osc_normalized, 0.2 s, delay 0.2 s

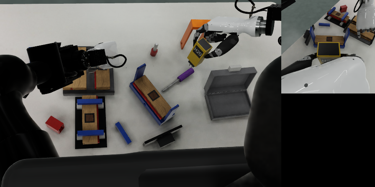R 432 -122 197, -45 62 -65, 81 59 0, 39, tips -36 116 223, -30 171 204, -40 120 159, -60 125 150, -80 130 142. L 466 161 28, 6 14 -99, 46 -88 -10, 73, tips 35 99 227, 26 187 204, 41 123 159, 61 128 151, 82 134 144. Camera 5 181 879, 39 -16 -91, -6 -99 14

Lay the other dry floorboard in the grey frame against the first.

[0.000, 0.000, 0.000, 0.000, 0.000, 0.000, 1.00, 0.000, 0.000, 0.000, 0.000, 0.000, 0.000, 0.000, 0.000, 0.000, 0.000, 0.000, 0.000, 0.000, 0.000, 0.000, 0.002, 0.001, 0.015, 0.041, 0.024, 0.014, -0.73, 0.000, 0.000, 0.000, 0.000, 0.000, 0.000, 0.000, 0.000, 0.000, 0.000, 0.000, 0.000, 0.000, 0.000, 0.000]
